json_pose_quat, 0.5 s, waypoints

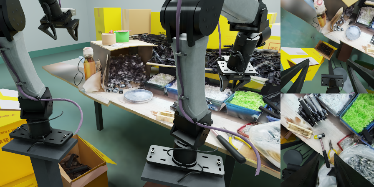R 239 -351 176, 31 7 -95, 23 -97 0, 33. L 269 276 320, 46 1 -89, 1 -100 0, 90. Camera -440 -222 426, 89 24 -40, 26 -97 0
{"right": {"position": [0.239, -0.351, 0.176], "rotation": [0.019, -0.981, -0.113, -0.159], "gripper": 0.033}, "left": {"position": [0.269, 0.276, 0.320], "rotation": [0.003, -0.971, -0.004, -0.239], "gripper": 0.090}}

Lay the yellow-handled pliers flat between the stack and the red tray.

{"right": {"position": [0.228, -0.372, 0.059], "rotation": [0.035, -0.968, -0.215, -0.123], "gripper": 0.032}}
